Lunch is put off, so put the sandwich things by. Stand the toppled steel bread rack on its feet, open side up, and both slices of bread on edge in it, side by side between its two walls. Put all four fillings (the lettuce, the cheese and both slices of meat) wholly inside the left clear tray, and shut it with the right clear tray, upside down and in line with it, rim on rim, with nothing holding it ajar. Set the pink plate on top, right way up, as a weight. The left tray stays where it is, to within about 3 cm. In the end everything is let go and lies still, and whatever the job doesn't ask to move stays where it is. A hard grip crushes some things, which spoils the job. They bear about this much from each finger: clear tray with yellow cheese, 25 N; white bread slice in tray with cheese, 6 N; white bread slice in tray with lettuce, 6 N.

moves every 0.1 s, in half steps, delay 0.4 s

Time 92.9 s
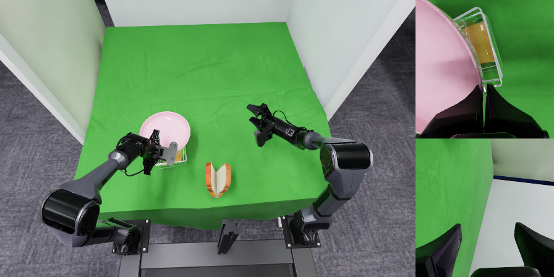C559 R541691389432525568475404510064 L453707348506594535482535408005

L497528493495498502496
L497522493495498502496
L496516491
L494516492495500502496
L494516492495500502496
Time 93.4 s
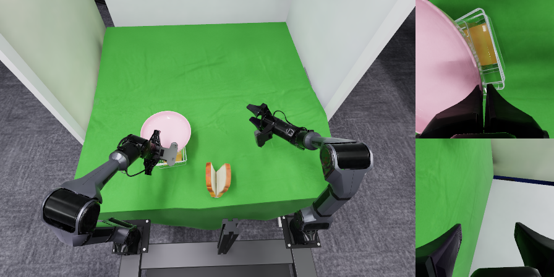C559 R541691389432525568475404510064 L453708349507593536483537409005

L496516491495502504496
L496512491
L496508495
L496508495
L498508495
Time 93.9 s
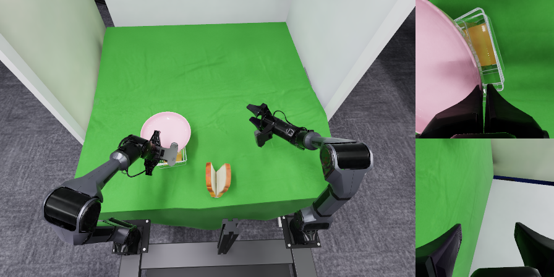C559 R541691389432525568475404510064 L453709349507593536484536408005

L498508495
L498508495
L498506495
L498506495
L498506495
L498506495
L498506495
L498504495
L498504495
L500500500500500500496
hold
L500498500
L500496500
hold
L500496500500500500518
L500496500500500500518
L500496500500500500513
L504488505
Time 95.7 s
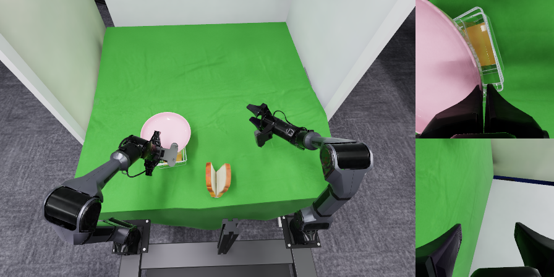C559 R541691389432525568475404510064 L453710349507593536483537408005

L505488507
L503488507
L502490505
L502472499
L501456493
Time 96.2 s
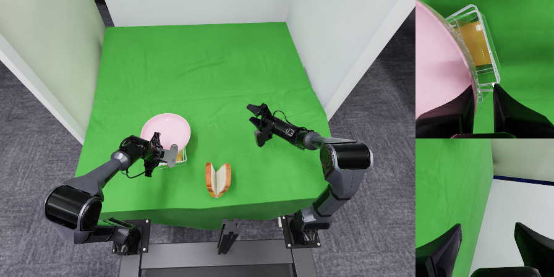C559 R541691389432525568475404510064 L453711348505594534483534408021

L495432478505498496500
L493416464505496496500
L483416442506486489500
L474424426508478483500
L474442424510474478500
L473458429510474478500
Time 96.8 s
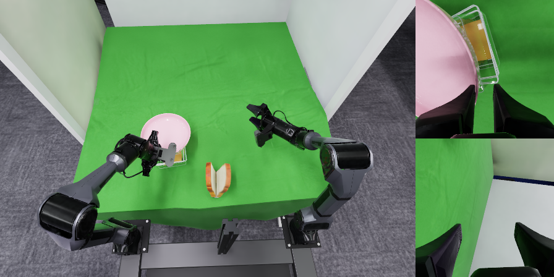C559 R541691389432525568475404510064 L451704346505594535483535408021

L480472443507478482500
L486478458507482486500
L494488476504488489500
L499496487503494492500
L502500495502496495500
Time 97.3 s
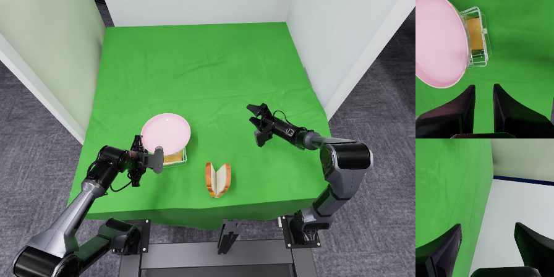C559 R541691389432525568475404510064 L446690333509590543499543410021

L503502497
L504502498
hold
hold
L503498503
